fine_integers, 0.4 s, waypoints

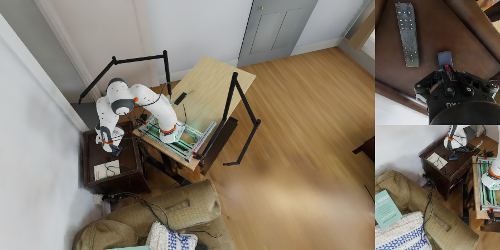R 309 -303 199, 1 0 -100, -1 100 0, 13. Camera 583 586 1640, -46 -31 -83, -57 83 0
30859,-30275,19904,-109,31355,51,1287

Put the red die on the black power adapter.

30859,-30275,19704,-107,31445,46,3821
